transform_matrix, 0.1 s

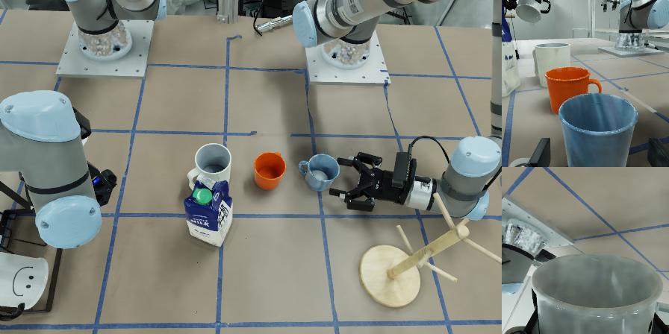R 467 -334 204, -76 -46 -46, 62 -70 -34, 85. L 463 264 44, -33 -92 -22, -94 34 -1, 87. Camera 873 13 791, -50 6 -86, 2 100 6
right matrix: 0.164 0.624 -0.764 0.467 0.547 -0.702 -0.456 -0.334 -0.821 -0.343 -0.457 0.204; gripper: 0.085
left matrix: -0.081 -0.941 -0.328 0.463 -0.210 0.338 -0.918 0.264 0.974 -0.005 -0.225 0.044; gripper: 0.087

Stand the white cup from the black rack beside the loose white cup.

right matrix: 0.283 0.653 -0.703 0.423 0.830 -0.534 -0.162 -0.306 -0.481 -0.537 -0.693 0.192; gripper: 0.046
left matrix: -0.080 -0.941 -0.328 0.477 -0.209 0.337 -0.918 0.305 0.975 -0.005 -0.224 0.086; gripper: 0.088
